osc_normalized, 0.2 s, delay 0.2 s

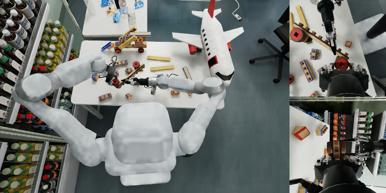R 469 108 122, 16 97 -15, -1 16 99, 31. L 458 160 146, 2 -17 -99, -94 34 -8, 51. Camera -27 -25 1216, 32 -1 -95, -6 -100 -1

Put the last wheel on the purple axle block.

[-0.002, 0.011, 0.027, 0.013, -0.002, 0.002, 1.00, -0.002, 0.006, -0.003, 0.000, 0.000, 0.000, 0.66]
